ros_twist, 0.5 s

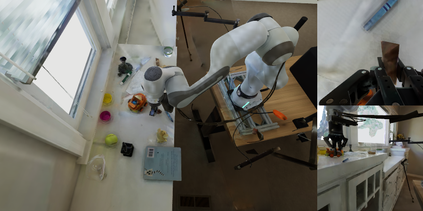R 634 64 40, -1 -1 -100, 45 89 -1, 22. Camera 701 471 914, -9 -44 -89, -98 20 0

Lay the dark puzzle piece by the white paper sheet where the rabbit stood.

twist: {linear: {x: -0.080, y: -0.125, z: 0.001}, angular: {x: 0.00, y: -0.01, z: -0.63}}
gripper: {position: 0.000}
